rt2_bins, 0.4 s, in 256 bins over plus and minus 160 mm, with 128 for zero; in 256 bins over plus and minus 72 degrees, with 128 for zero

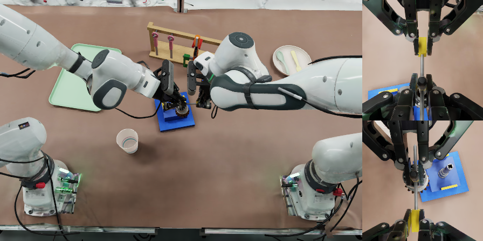R 240 -74 231, -1 24 -97, 100 2 0, 13. L 238 -7 238, 2 -71 -70, -100 -2 0, 12. Camera -262 6 1100, 44 -1 -90, 1 -100 2

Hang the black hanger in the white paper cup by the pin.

0 128 128 129 127 128 128 128 128 128 128 128 128 128 254
